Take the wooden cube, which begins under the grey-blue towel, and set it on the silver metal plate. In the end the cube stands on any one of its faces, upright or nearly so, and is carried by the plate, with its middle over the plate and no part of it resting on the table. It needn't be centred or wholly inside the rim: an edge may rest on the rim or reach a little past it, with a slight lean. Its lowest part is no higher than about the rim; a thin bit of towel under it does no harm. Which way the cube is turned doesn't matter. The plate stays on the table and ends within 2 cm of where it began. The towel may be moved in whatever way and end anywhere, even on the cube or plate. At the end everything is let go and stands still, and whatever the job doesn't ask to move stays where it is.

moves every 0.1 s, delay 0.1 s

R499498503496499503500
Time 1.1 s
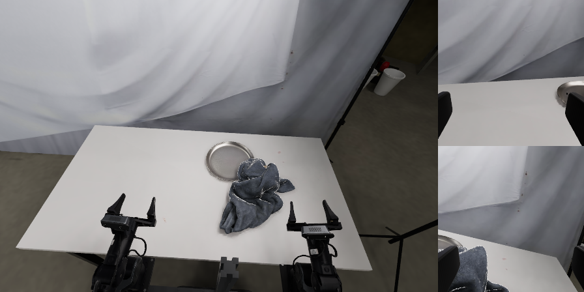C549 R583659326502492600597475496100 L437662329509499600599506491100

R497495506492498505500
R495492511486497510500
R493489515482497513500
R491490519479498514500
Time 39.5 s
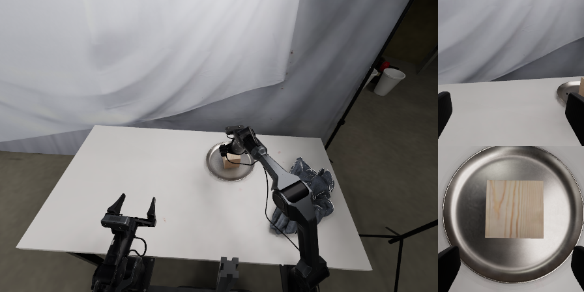C549 R525683398494592540599499516099 L437662329509499600599506491100

hold
hold
hold
hold
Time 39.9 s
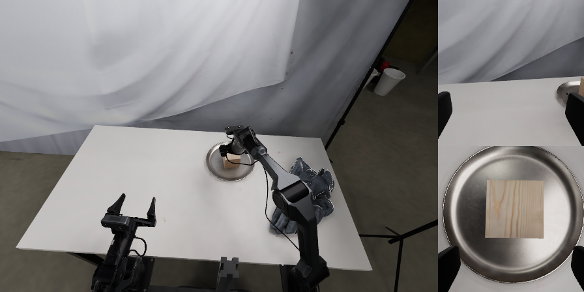C549 R525683398494592540599500516099 L437662329509499600599506491100

hold
hold
hold
hold
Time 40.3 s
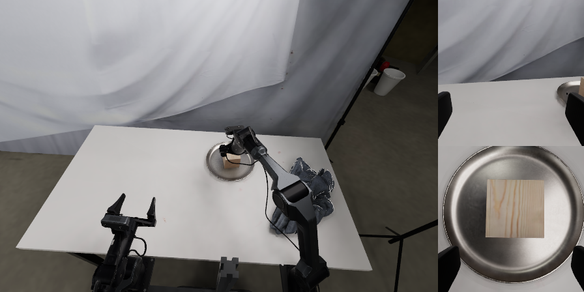C549 R525683398494592540599500516099 L437662329509499600599506491100

done
